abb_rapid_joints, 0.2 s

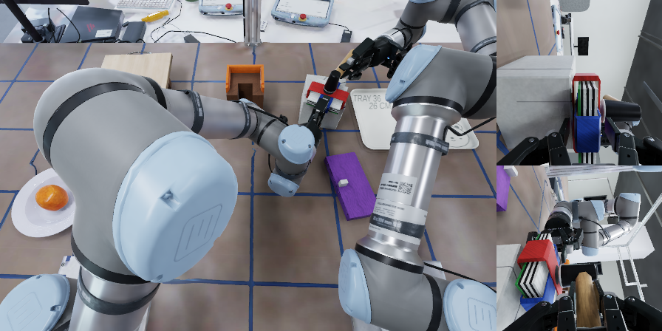R joints 72 -26 33 -9 -53 93, 625 -265 195, -58 82 -2, 2 3 100, 25. L joints -133 -129 -95 -135 -104 90, 552 -214 132, 89 -46 0, 0 0 100, 47. Camera 4 -2 725, 49 2 -87, 2 -100 -1
T_ROB_R: MoveAbsJ [72.3,-25.6,32.5,-8.8,-53.4,92.7], vmax, fine, tool0;
T_ROB_R: g_MoveTo 24.9;
T_ROB_L: MoveAbsJ [-132.5,-129.1,-95.5,-135.4,-104.0,89.8], vmax, fine, tool0;
T_ROB_L: g_MoveTo 46.7;

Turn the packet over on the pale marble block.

T_ROB_R: MoveAbsJ [72.3,-25.2,32.2,-8.5,-53.6,92.7], vmax, fine, tool0;
T_ROB_R: g_MoveTo 0.0;
T_ROB_L: g_MoveTo 46.2;
